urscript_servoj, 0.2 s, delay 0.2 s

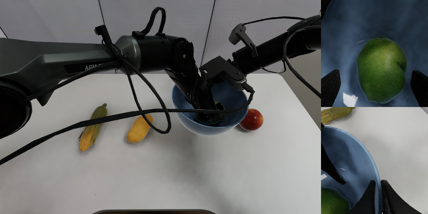R joints -5 109 -75 54 63 -91, 401 -176 194, 17 72 -68, 89 -40 -20, 5. L joints -53 123 -101 -13 43 24, 312 -140 169, 18 -49 -85, -93 -36 1, 84. Camera -5 -10 533, 65 0 -76, -1 -100 0
servoj([-0.0929, 1.9061, -1.3162, 0.9365, 1.0950, -1.5920]) # right
rq_move(241) # right
servoj([-0.9184, 2.1494, -1.7602, -0.2336, 0.7419, 0.4223]) # left
rq_move(41) # left

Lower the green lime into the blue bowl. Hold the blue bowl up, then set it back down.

rq_move(255) # right
servoj([-0.8849, 1.9578, -1.6518, -0.3356, 0.7015, 0.5076]) # left
rq_move(38) # left
